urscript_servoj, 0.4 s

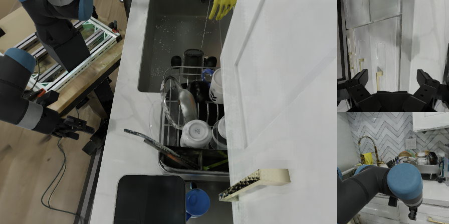R joints -238 -67 127 -144 -53 -189, 474 -226 262, 48 39 -79, 61 50 62, 85. Camera 866 -243 951, -30 34 -89, 75 66 -1
servoj([-4.1596, -1.1775, 2.2174, -2.5085, -0.9165, -3.3073])
rq_move(1)

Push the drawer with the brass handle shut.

halt
